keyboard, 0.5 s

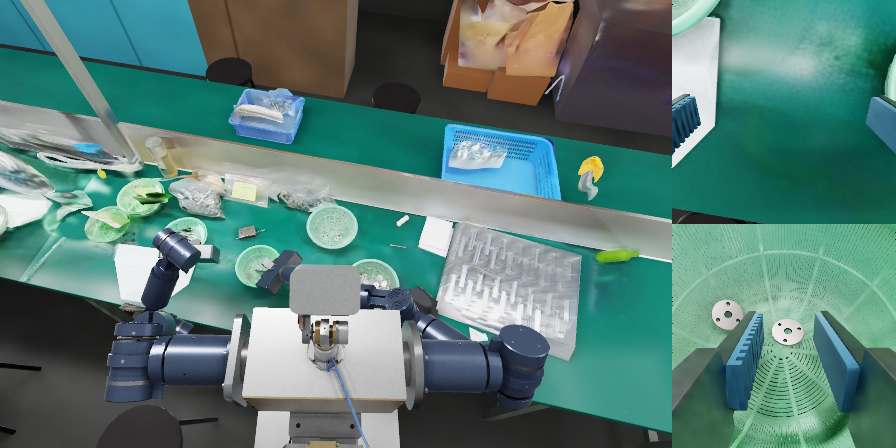R -251 1246 590, -64 65 42, 55 0 83, 27. L -431 1159 572, 1 96 27, 100 -1 -1, 92. Camera 1285, 1 85 53, 100 -1 0

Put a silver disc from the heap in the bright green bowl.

R> d13 r42 s13 x1
